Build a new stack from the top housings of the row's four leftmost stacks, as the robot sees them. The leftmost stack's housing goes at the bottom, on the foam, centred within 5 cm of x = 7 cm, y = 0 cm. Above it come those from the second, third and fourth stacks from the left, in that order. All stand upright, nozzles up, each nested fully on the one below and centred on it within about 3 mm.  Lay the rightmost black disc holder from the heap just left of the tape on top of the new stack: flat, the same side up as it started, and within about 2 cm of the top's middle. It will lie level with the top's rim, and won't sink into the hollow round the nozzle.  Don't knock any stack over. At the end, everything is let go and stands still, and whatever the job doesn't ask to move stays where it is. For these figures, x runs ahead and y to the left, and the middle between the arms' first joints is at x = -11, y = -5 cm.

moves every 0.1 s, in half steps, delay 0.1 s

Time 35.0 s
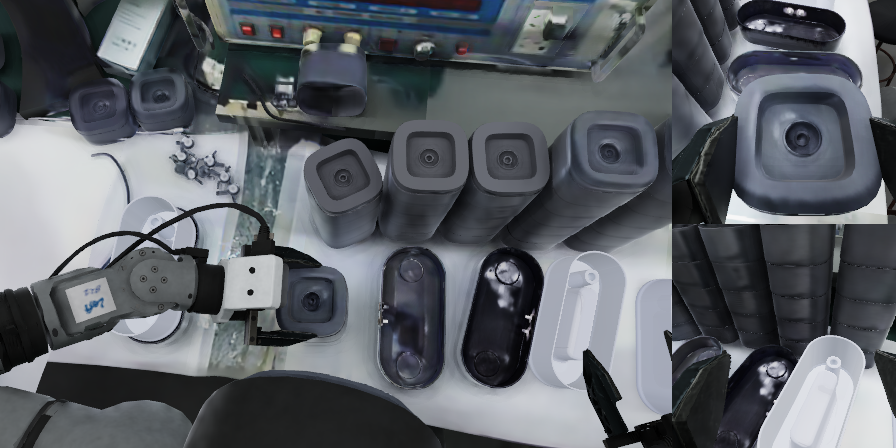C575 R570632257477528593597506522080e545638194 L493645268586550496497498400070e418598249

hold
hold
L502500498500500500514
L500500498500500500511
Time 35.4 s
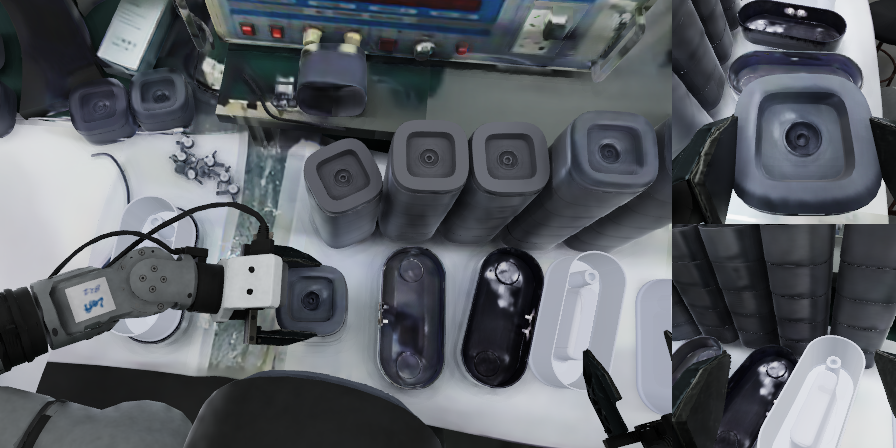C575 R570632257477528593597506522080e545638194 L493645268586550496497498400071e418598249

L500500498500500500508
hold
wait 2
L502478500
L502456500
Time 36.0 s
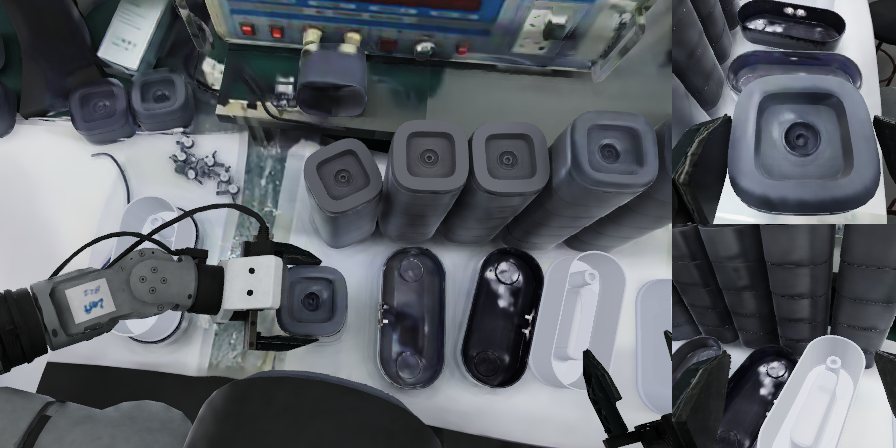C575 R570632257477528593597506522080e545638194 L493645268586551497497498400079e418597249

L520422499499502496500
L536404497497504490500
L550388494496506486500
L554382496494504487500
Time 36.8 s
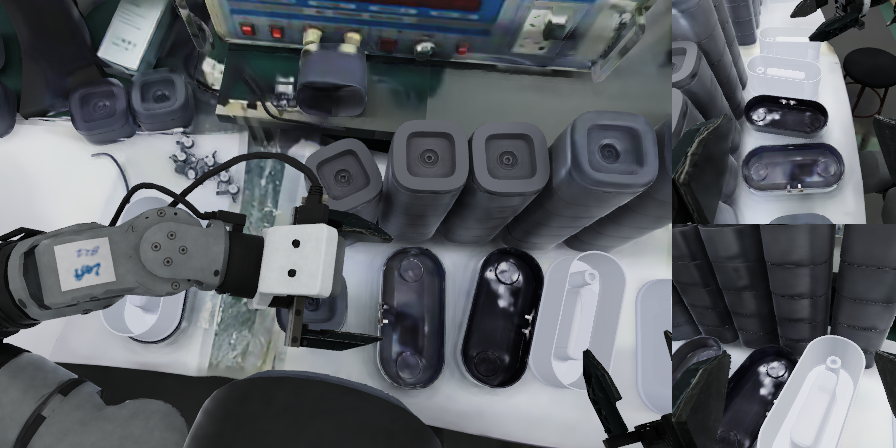C575 R570632257477528593597506522080e545638194 L511610267592539490488502401079e425597261

L604470573492492501500
L606494587494490503500
L610504596500490502500
L610504598502490502500
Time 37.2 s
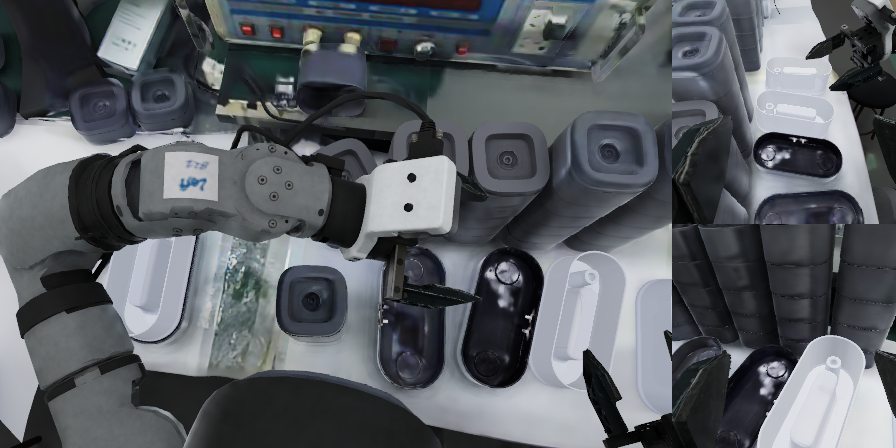C575 R570632257477528593597506522080e545638194 L530604276592538487487498401079e445597278

L612500596504490499500
L612498596504492499500
L601496590504492499500
L588494584506492499500
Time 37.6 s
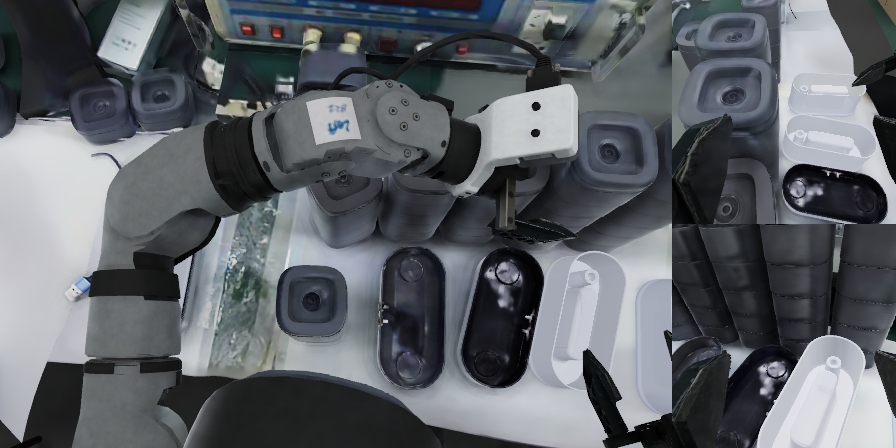C575 R570632257477528593597506522080e545638194 L551606289591538487488496401079e466596281

L557492566506492497500
L534490551506492497500
L513486530504496499500
L504486514
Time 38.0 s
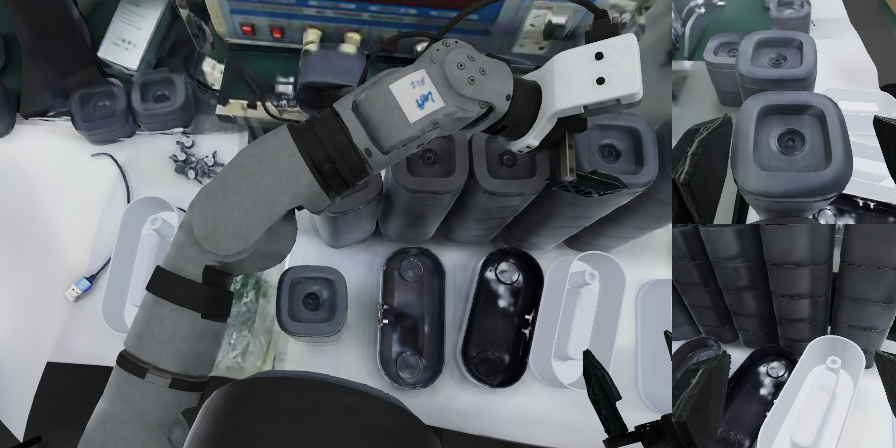C575 R570632257477528593597506522080e545638194 L562607298592538490491496401079e481593277

L499486506
L500486500
L502488500
L502488500
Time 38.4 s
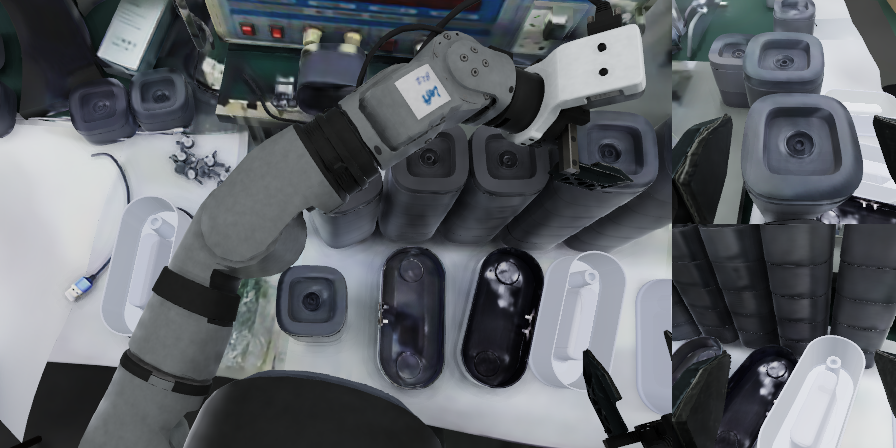C575 R570632257477528593597506522080e545638194 L562607300592538490491496400079e483593276

L502490500
L502494498
hold
hold
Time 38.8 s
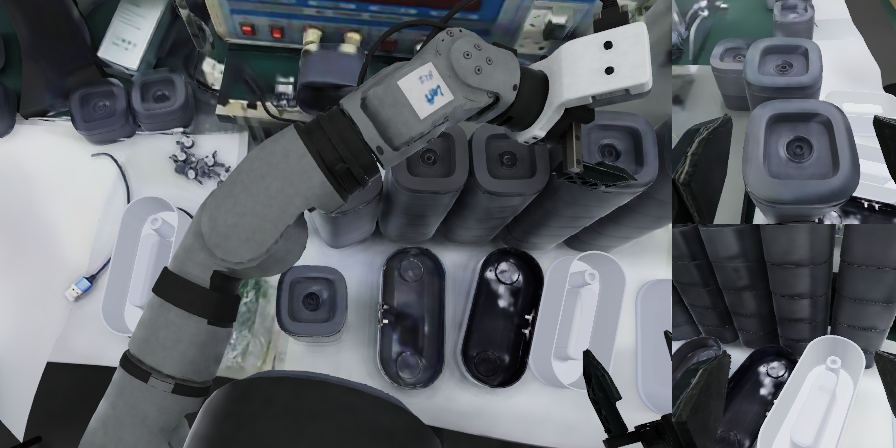C575 R570632257477528593597506522080e545638194 L562606299592538491491498400079e483592276

hold
L508512499
L516524498
L516532500502500498500
L509536503
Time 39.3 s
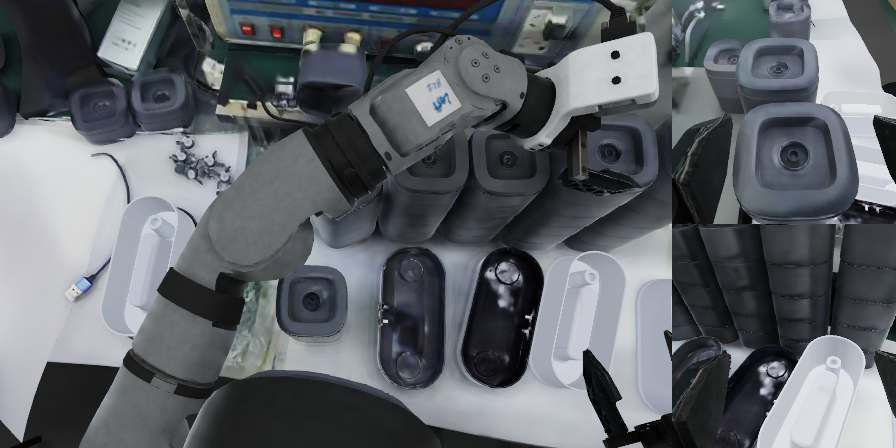C575 R570632257477528593597506522080e545638194 L564607298592538490490499401079e484593276

L503534504
L502530500
L500520500
L500510500
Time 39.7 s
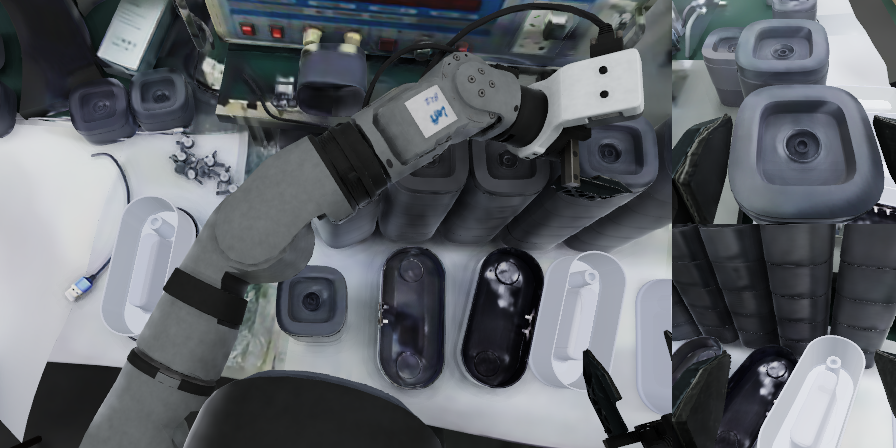C575 R570632257477528593597506522080e545638194 L564613299592537491491499400079e484596276

L500506498
L498506500
L498504500498500500481
L498506500498500500481
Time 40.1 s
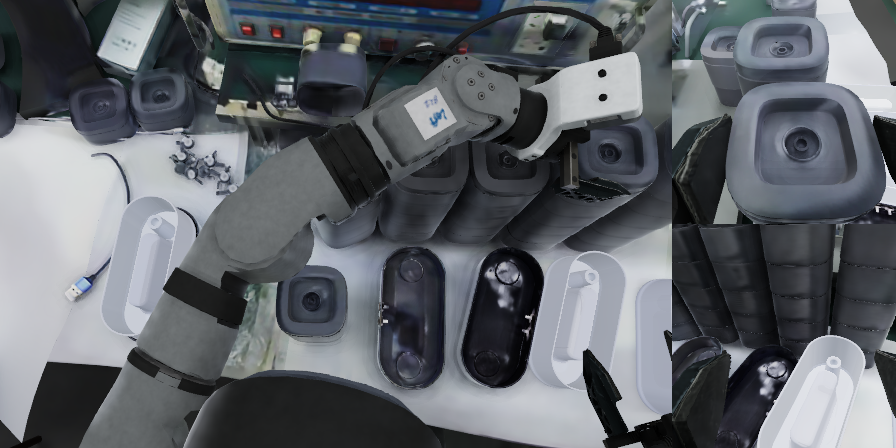C575 R570632257477528593597506522080e545638194 L565613299592537491490499400075e484597276

L500504500498500500489
L500504500498500500490
L500504500498500502490
L500490498
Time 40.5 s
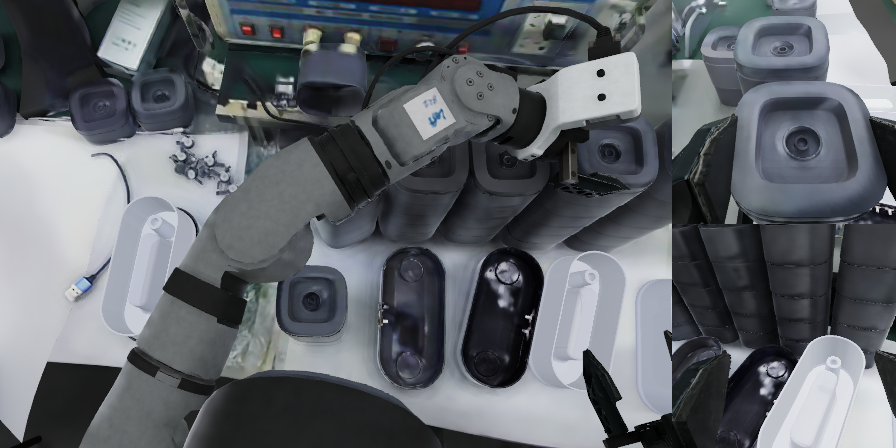C575 R570632257477528593597506522080e545638194 L565613299592537491490499400071e484596276

L500476498
L500454498
L502436500
L493438495
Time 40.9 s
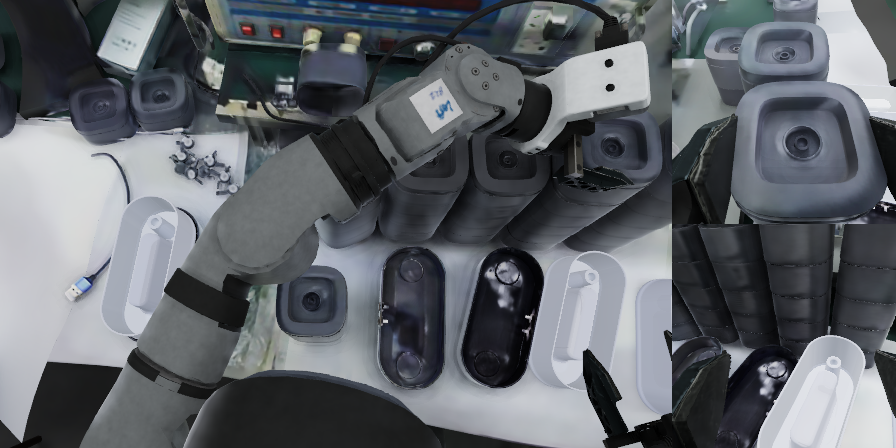C575 R570632257477528593597506522080e545638194 L564609299592539491491499400071e485594276

L481448493
L450468475495500495490
L428480454495502493490
L404488430495506493490
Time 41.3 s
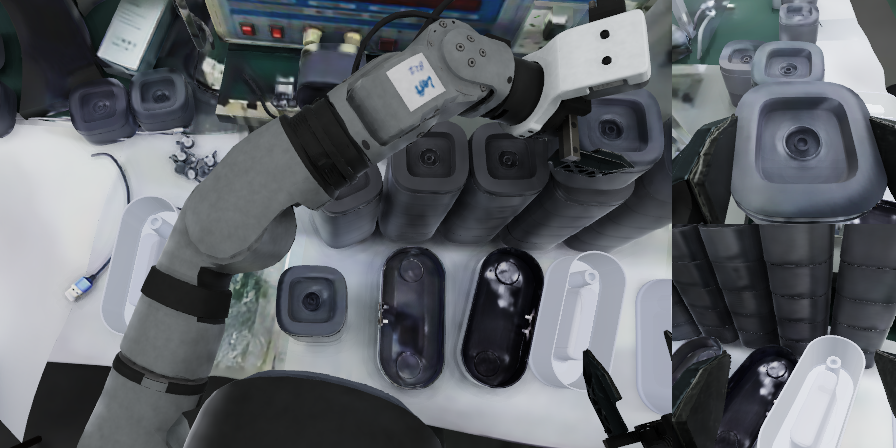C575 R570632257477528593597506522080e545638194 L555603301592538495496498400071e474592278

L401488410495510493490
L395482409495508491490
L393480411495508491490
L390478416496506488490
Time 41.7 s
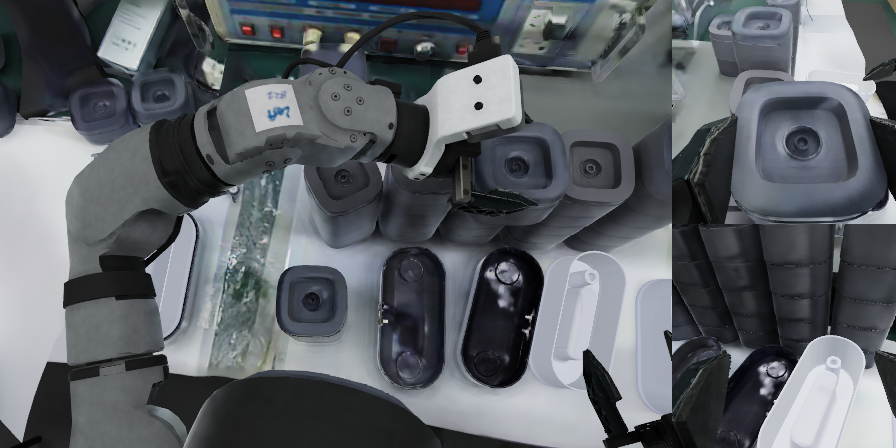C575 R570632257477528593597506522080e545638194 L537604291593536494496494400071e453597280

L389480420496506488490
L389480422496506488490
L391478424496506488490
L392492430496506486490
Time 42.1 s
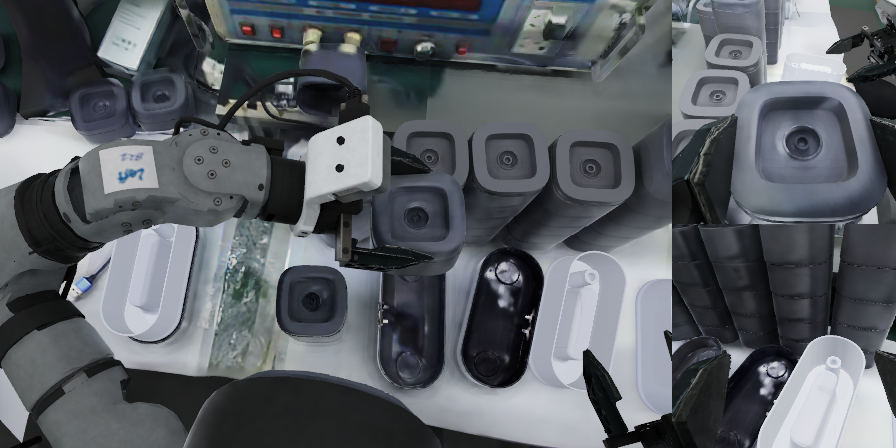C575 R570632257477528593597506522080e545638194 L515605280594534494497491400071e432598268

L395506433498506486490
L418536452500506486490
L448552463509512482490
L469566482506512475490
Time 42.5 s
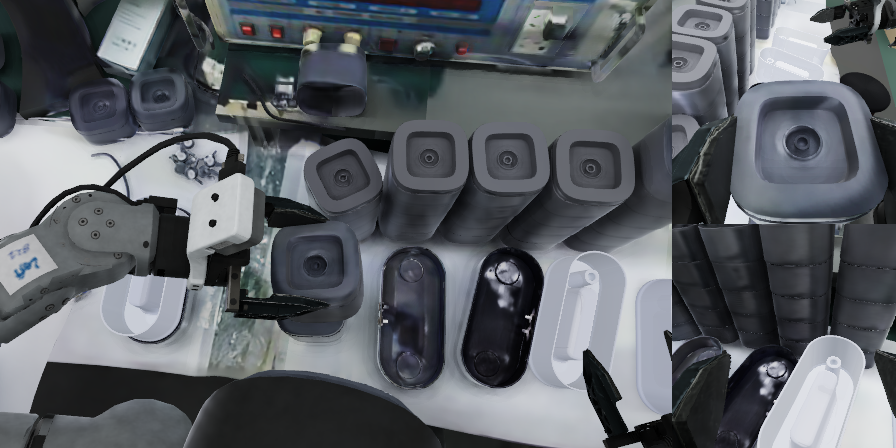C575 R570632257477528593597506522080e545638194 L496612272595532494500484401071e419586243

L468594501498502486490
L477578508497498494490
L481558509
L489530506
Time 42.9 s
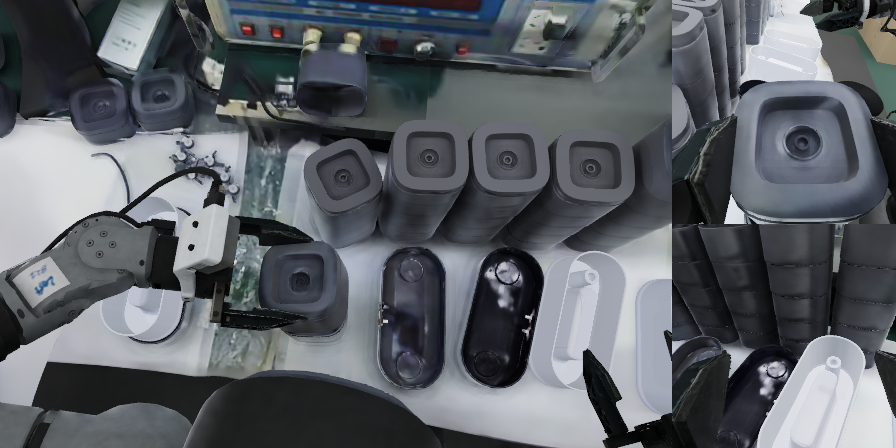C575 R570632257477528593597506522080e545638194 L491626271597523492496483401071e418591245

L494514503
L496504501
hold
hold
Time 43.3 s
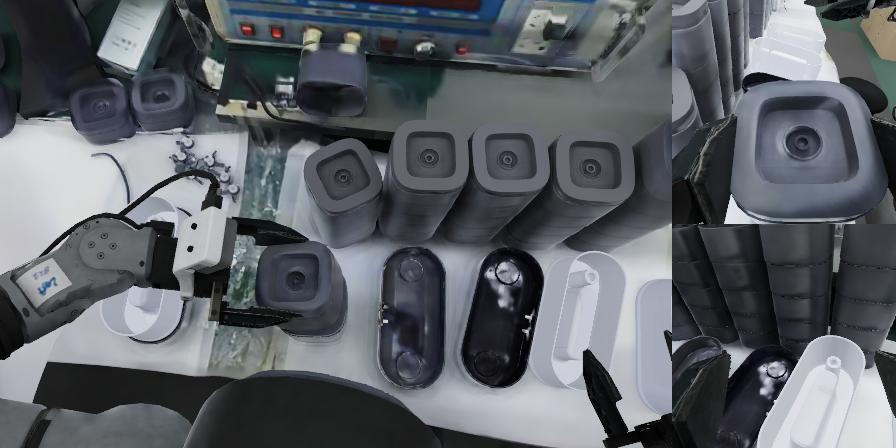C575 R570632257477528593597506522080e545638194 L491627271597523492496484401071e418592246

hold
hold
L500506502
L500510500
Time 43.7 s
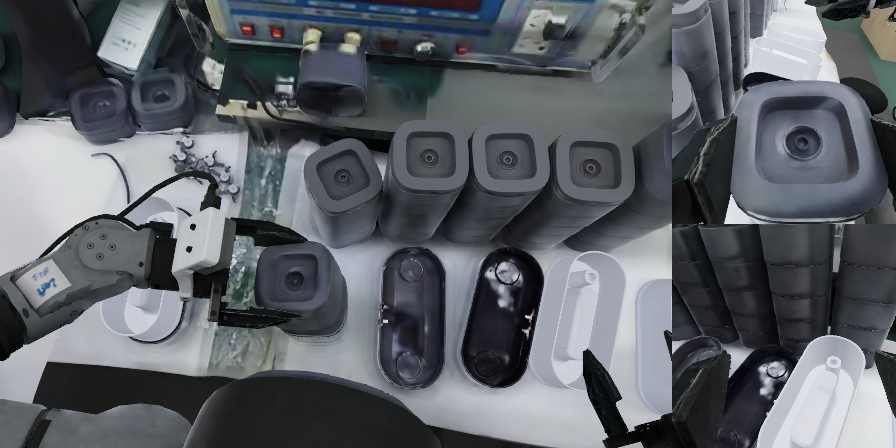C575 R570632257477528593597506522080e545638194 L490628271597523493496484401071e418592246

L502512500
L502512500
L502512500
L502512500
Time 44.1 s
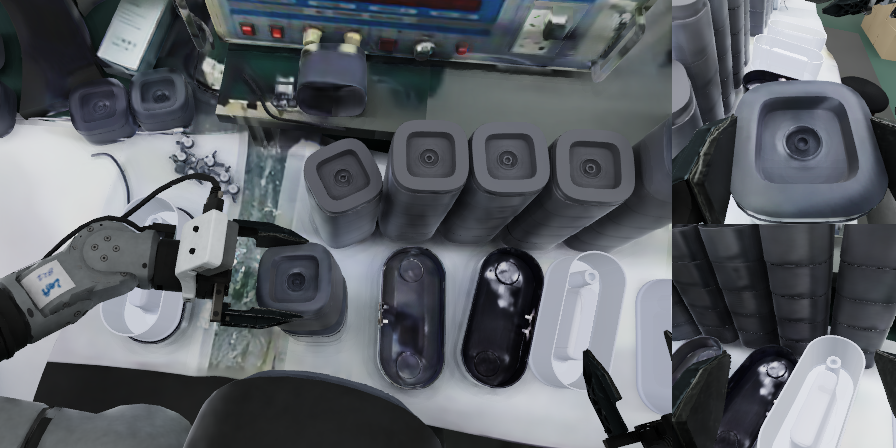C575 R570632257477528593597506522080e545638194 L491630271597523493496484401071e418594246

L503508495
L505506493
L506504489
L508502489
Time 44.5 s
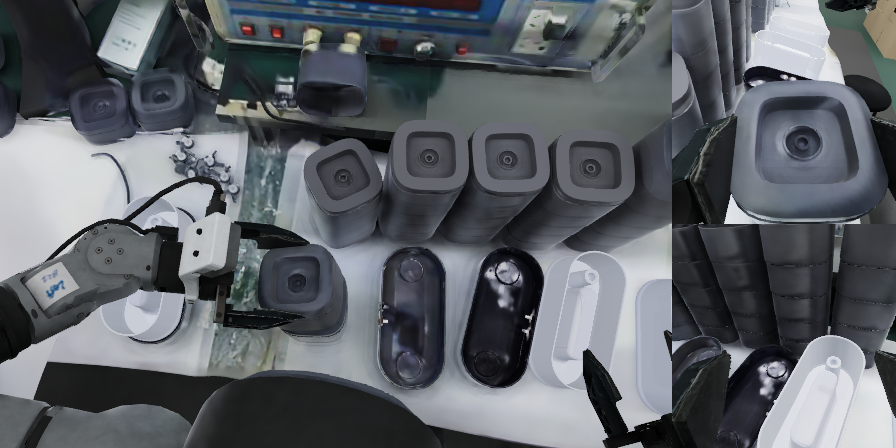C575 R570632257477528593597506522080e545638194 L491631271597524493497484401071e418595247

L510502488
L509502491
L507506491505500505490
L507510491510500511490
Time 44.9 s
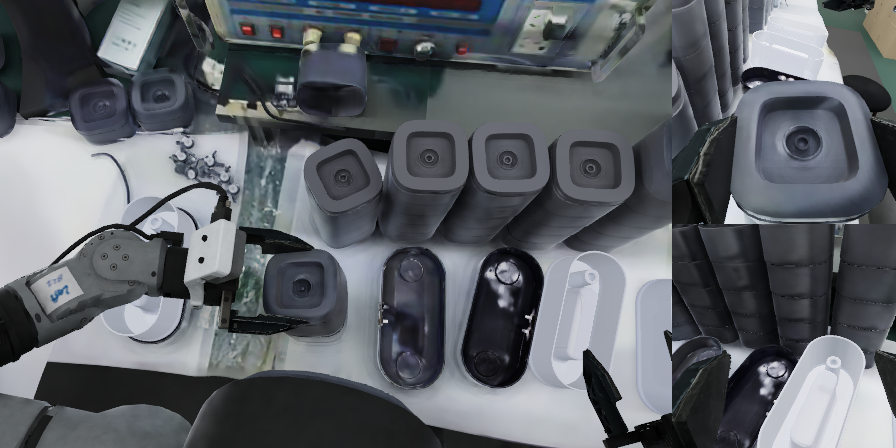C575 R570632257477528593597506522080e545638194 L492632270597524494497485401071e418595247

L508512489514502514490
L509508491512502510490
L509506493514502510490
L507508493514502512490
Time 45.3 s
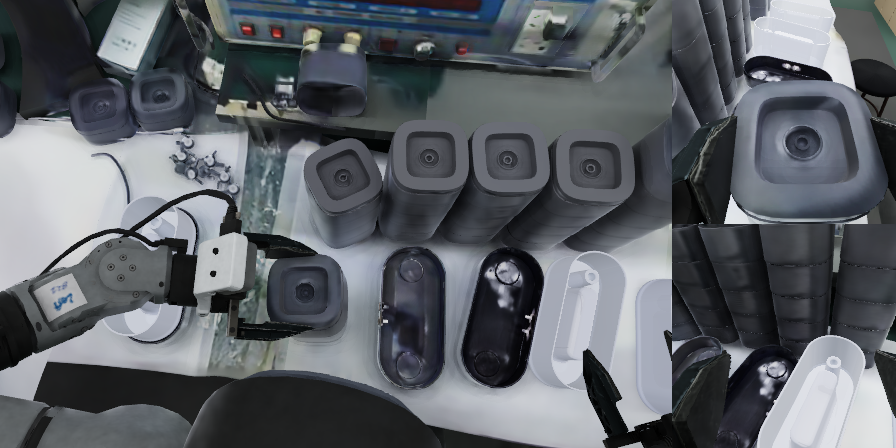C575 R570632257477528593597506522080e545638194 L493634269595531496498491400071e418594246

L507508493514502514490
L503510495509502509490
L502512498505502505490
L500512500
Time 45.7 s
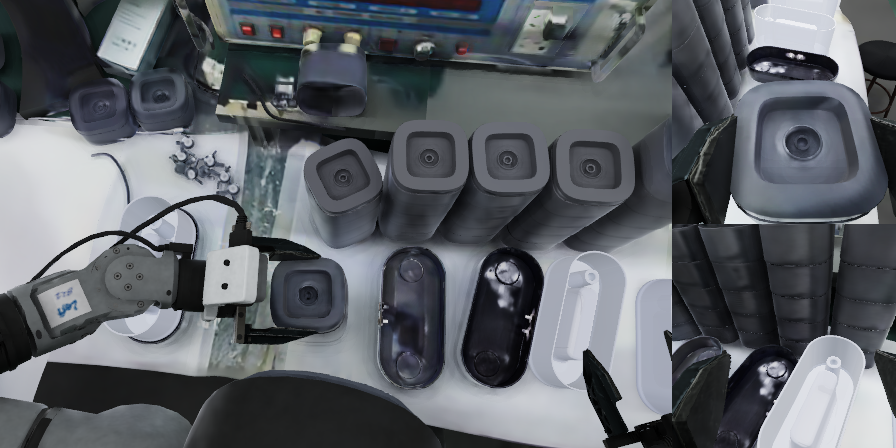C575 R570632257477528593597506522080e545638194 L494635268593536497498499400071e418593246

L500500500500500500490
hold
hold
hold
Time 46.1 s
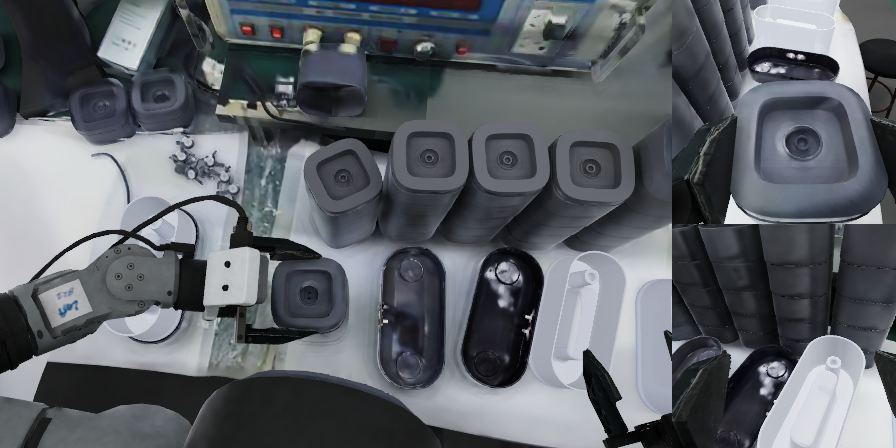C575 R570632257477528593597506522080e545638194 L494635269593536497497500400071e418594246

hold
L502502498500500500514
L502502498500500500510
L502500498500500500507
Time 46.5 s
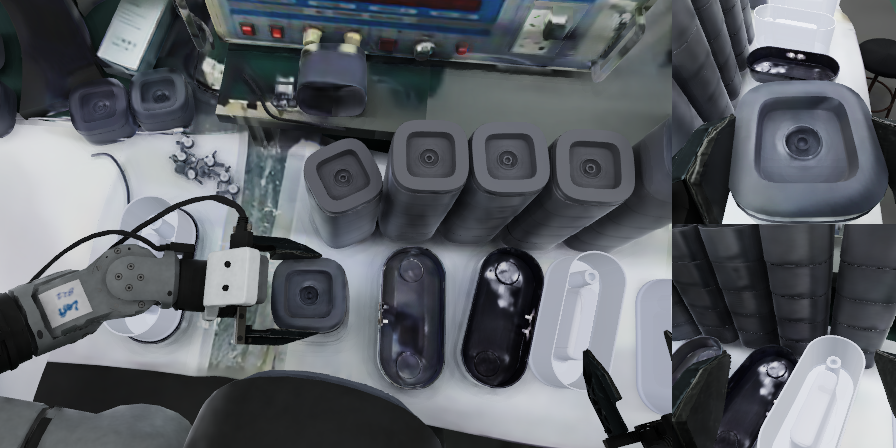C575 R570632257477528593597506522080e545638194 L494635269593537498498500400078e418594246

hold
hold
hold
L497480505505508507500
L493462507509514517500
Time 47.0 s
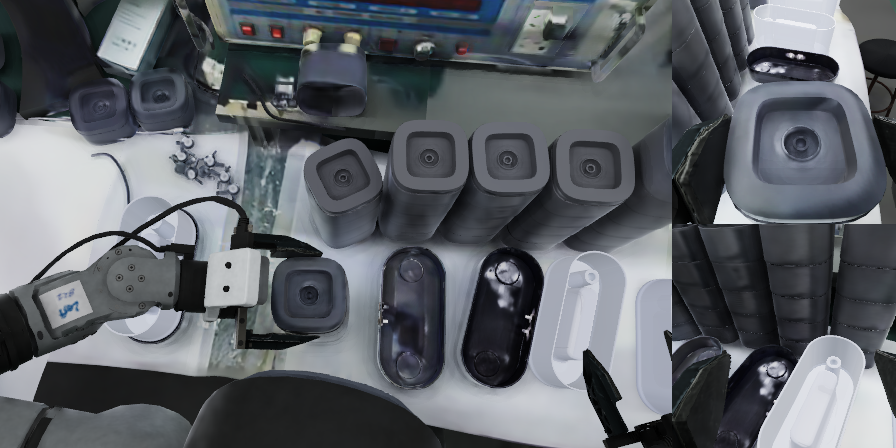C575 R570632257477528593597506522080e545638194 L493635268592538497496501400079e418593246

L475464532516524528494
L455480551518530536494
L437494576522532541491
L428498586527532544494
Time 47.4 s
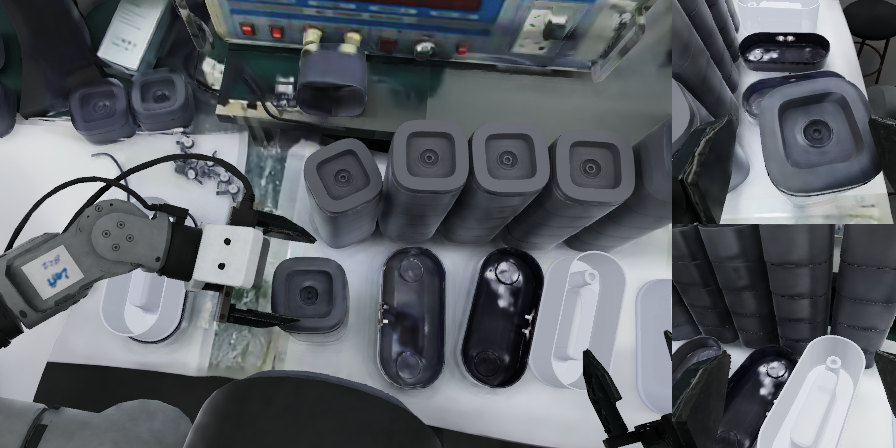C575 R570632257477528593597506522080e545638194 L488630274582555484475508403071e419594249

L425500590527530546490
L421500591528528548493
L423506589528528548490
L424510584528530548493
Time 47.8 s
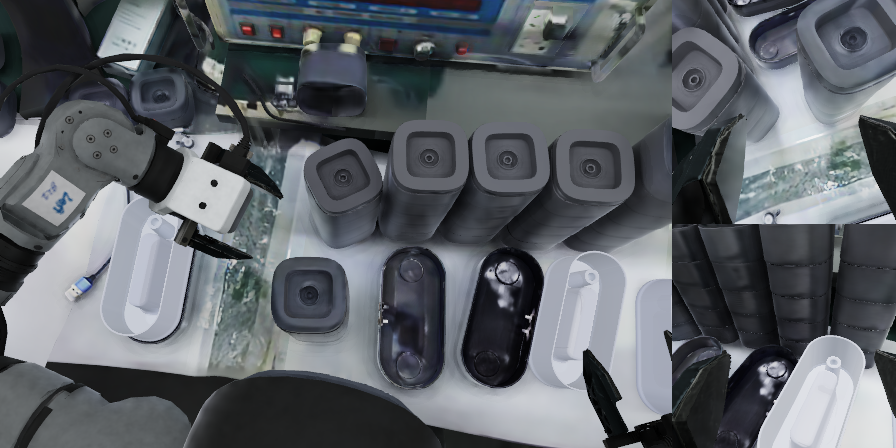C575 R570632257477528593597506522080e545638194 L478630287564574478454514412061e422600258

L431522575528532548490
L433532567526532549493
L442568555519532546490
L448584557519530544492
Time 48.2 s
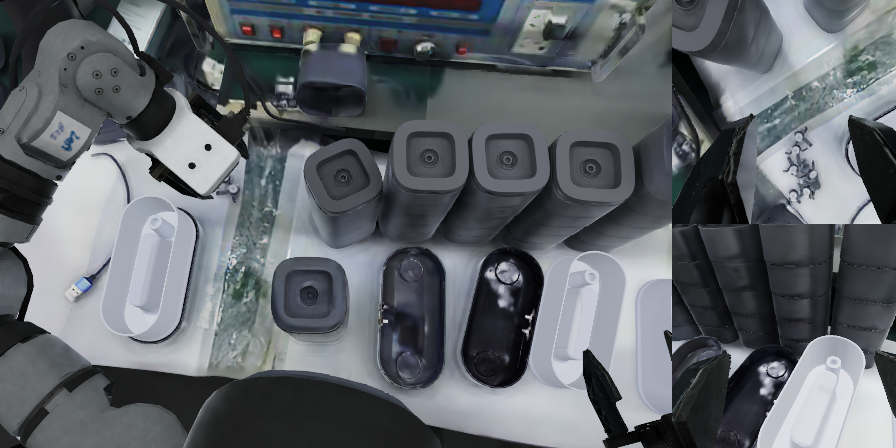C575 R570632257477528593597506522080e545638194 L466634301533593483431511428047e429598268

L463600550520528537490
L476604544521524533493
L487602534520522527492e530518522
L494594529520520523494e532514521
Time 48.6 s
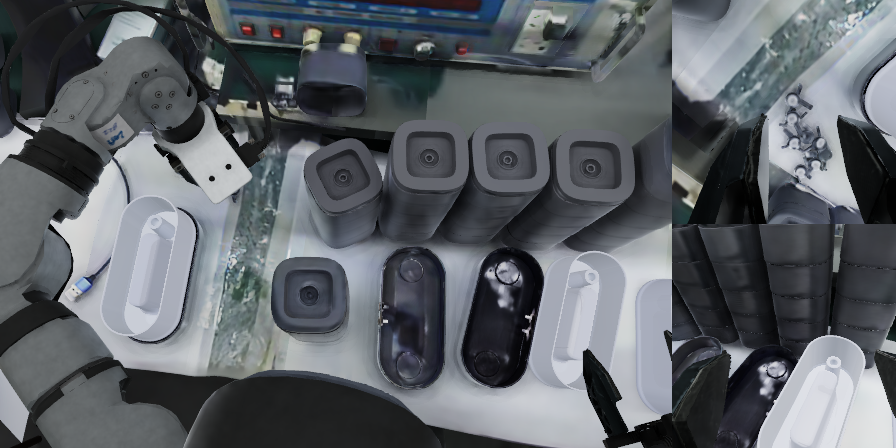C575 R570632257477528593597506522080e545638194 L462651308513598488420503440037e434602273

L493570521515514518495
L497546519510508513500
L496520515507504507500
L498502512505500503500
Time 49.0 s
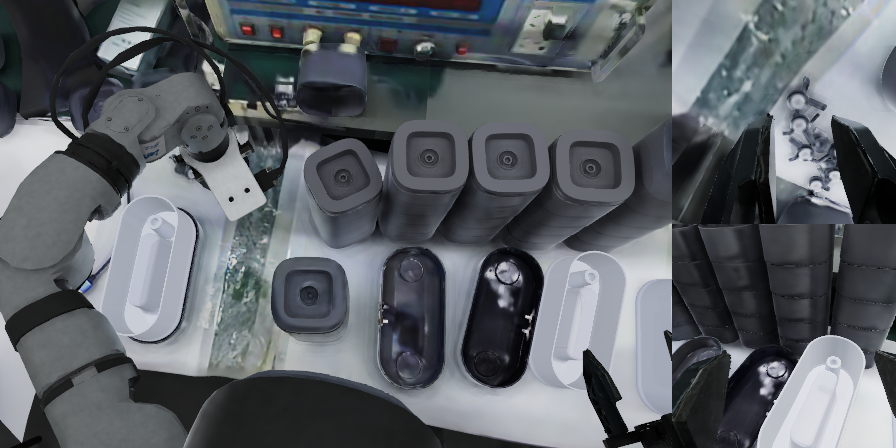C575 R570632257477528593597506522080e545638194 L462664310502600493415498448031e438604275

L498494510
L499492508
L501492508
L501492508
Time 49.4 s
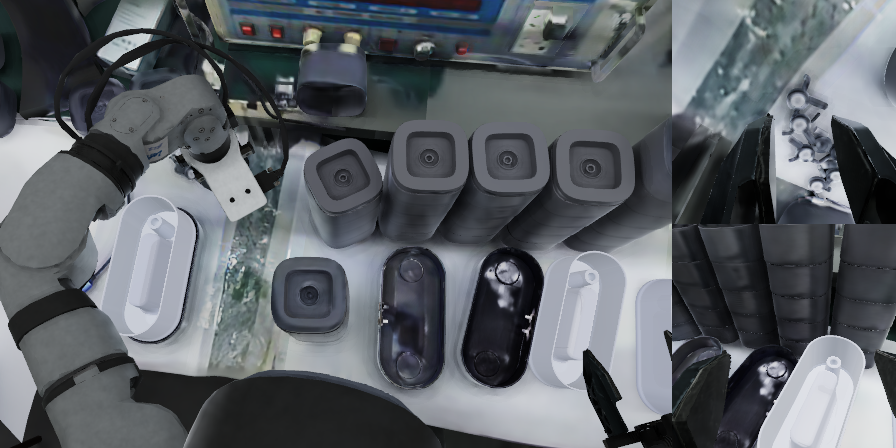C575 R570632257477528593597506522080e545638194 L462665310501600494415498448031e439605275

L501492508
L501494508
L501496506
hold
hold
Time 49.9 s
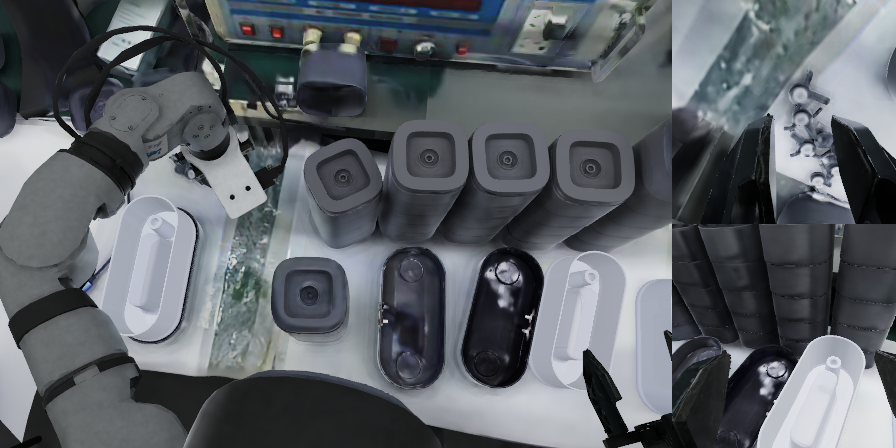C575 R570632257477528593597506522080e545638194 L462664311501600495415498447031e439604275

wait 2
L500516498
L500534498
L497546496
L495548497
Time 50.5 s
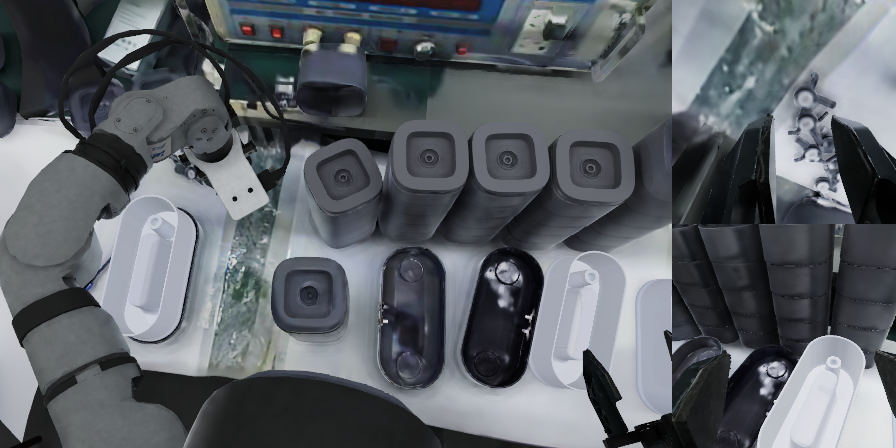C575 R570632257477528593597506522080e545638194 L462667311502600496415499448031e440606276

L494542499
L494540499
L493526497
L493516495
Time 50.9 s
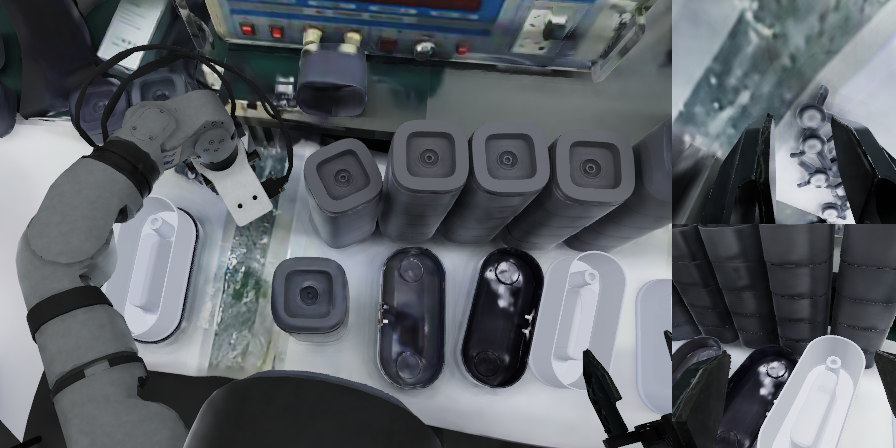C575 R570632257477528593597506522080e545638194 L463674312502600496415499448031e442609276

L493508495
L493508495
L493506495498500502478
L493506495498500502478
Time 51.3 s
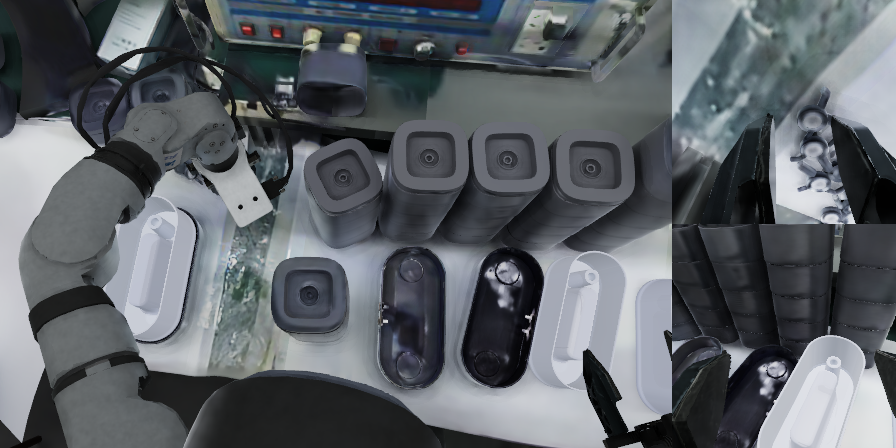C575 R570632257477528593597506522080e545638194 L462674312502600496415499448020e442609276

L495504497500500500489
L497504496
L497504496
L496504499
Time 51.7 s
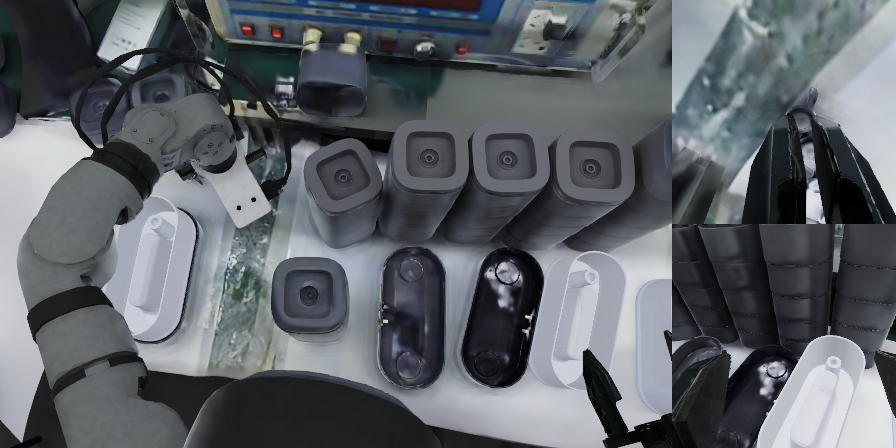C575 R570632257477528593597506522080e545638194 L462674312502600496415500448009e442609276

L497504496
L497490496
L499474496
L500448498
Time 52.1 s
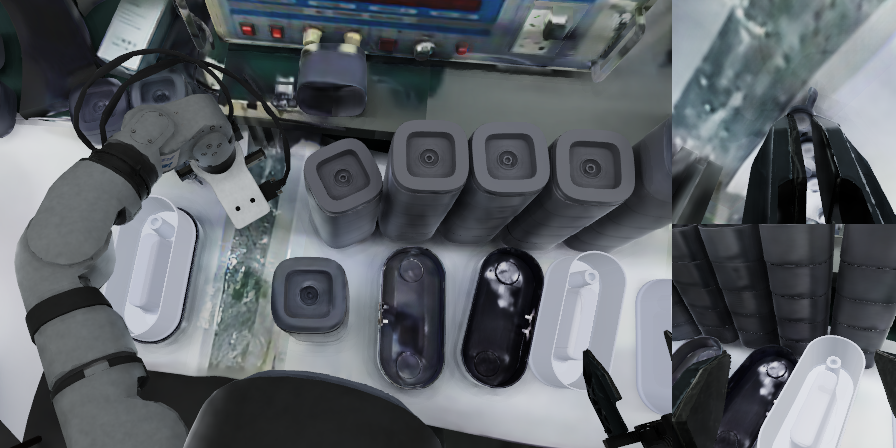C575 R570632257477528593597506522080e545638194 L461674311501600496415499448009e441609276

L509424505
L514402502501500494500
L514390496501500494500
L520378485501494492500
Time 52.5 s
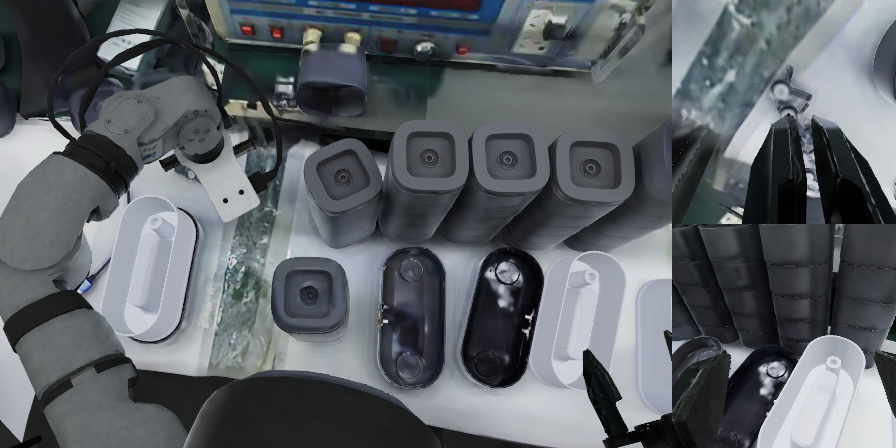C575 R570632257477528593597506522080e545638194 L459662310498600495415496448009e437603274

L531374475499488492500
L545374463497478490500
L554376455497470490500
L562386442497464490500e499432478
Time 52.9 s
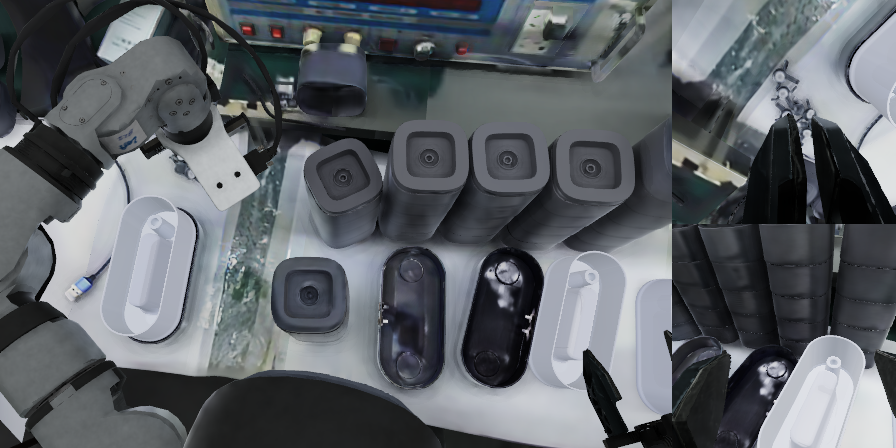C575 R570632257477528593597506522080e545638194 L462641306500600495421497439009e434593271

L568398431495462493500e507428479
L567436411491474495500
L568470401490486498500
L571488396496496499500
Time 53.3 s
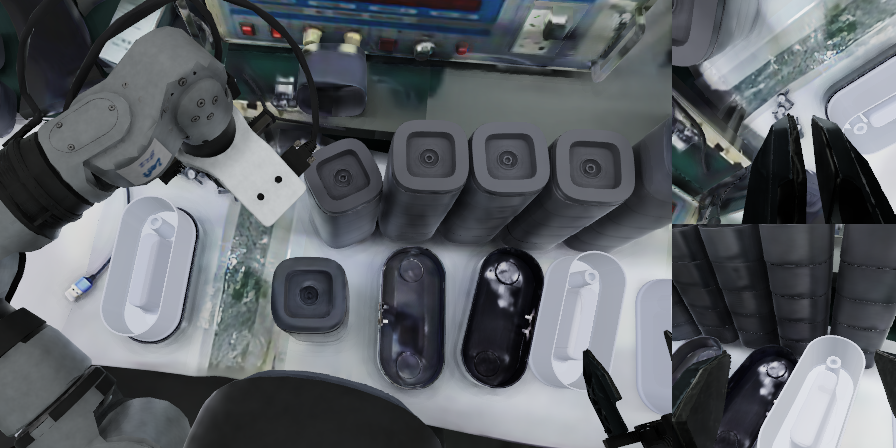C575 R570632257477528593597506522080e545638194 L473625294504600495433499426009e435582268

L576496399
L568504405e545454503
L561506412e553456504
L541516435
